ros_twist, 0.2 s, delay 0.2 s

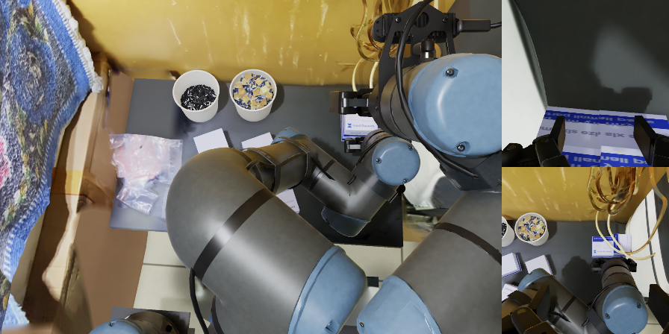R 371 -143 442, 46 0 -89, 4 -100 2, 88. L 483 -223 31, 47 -7 -88, -5 99 -10, 63. Camera 69 -3 1028, 32 5 -95, 8 -100 -3

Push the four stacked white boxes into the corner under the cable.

right_twist: {linear: {x: 0.000, y: 0.000, z: 0.000}, angular: {x: 0.00, y: 0.00, z: 0.00}}
right_gripper: {position: 0.088}
left_twist: {linear: {x: -0.018, y: -0.001, z: 0.006}, angular: {x: 0.00, y: 0.00, z: 0.00}}
left_gripper: {position: 0.063}
